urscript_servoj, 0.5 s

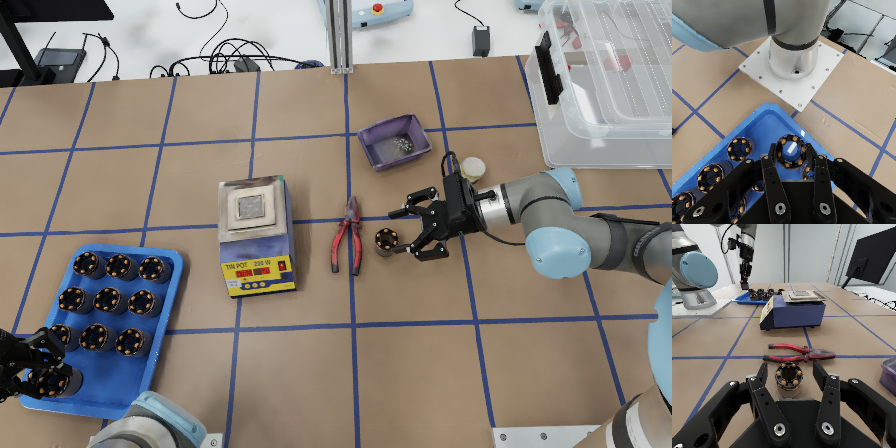R joints 79 -68 125 -127 -30 -113, 479 -94 79, -1 88 -47, 100 1 -1, 72. L joints -33 -77 -133 -81 97 197, 219 519 114, -29 -23 -93, -61 79 0, 50. Camera 179 -8 793, 41 4 -91, -3 -100 -6
servoj([1.3838, -1.1865, 2.1885, -2.2122, -0.5221, -1.9775]) # right
rq_move(46) # right
servoj([-0.5802, -1.3427, -2.3192, -1.4107, 1.6856, 3.4405]) # left
rq_move(110) # left

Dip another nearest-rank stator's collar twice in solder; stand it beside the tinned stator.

servoj([1.3837, -1.1948, 2.1884, -2.2064, -0.5229, -1.9778]) # right
rq_move(44) # right
servoj([-0.5825, -1.3351, -2.3133, -1.4219, 1.6847, 3.4380]) # left
rq_move(226) # left
